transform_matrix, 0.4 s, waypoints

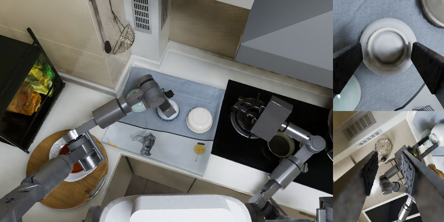R 488 -282 230, 54 84 0, -42 26 -87, 28. L 553 -5 73, 15 -26 -95, -86 -51 0, 59. Camera 12 32 1244, 40 -3 -92, -2 -100 2
right matrix: 0.732 -0.415 0.540 0.488 -0.472 0.264 0.841 -0.282 -0.492 -0.871 -0.003 0.230; gripper: 0.028
left matrix: 0.482 -0.863 0.153 0.553 -0.824 -0.506 -0.255 -0.005 0.298 -0.003 -0.955 0.073; gripper: 0.059

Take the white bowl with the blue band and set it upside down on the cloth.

right matrix: 0.734 -0.412 0.539 0.488 -0.470 0.264 0.842 -0.279 -0.490 -0.872 0.000 0.232
left matrix: 0.481 -0.863 0.154 0.554 -0.822 -0.505 -0.263 -0.004 0.305 0.000 -0.952 0.115
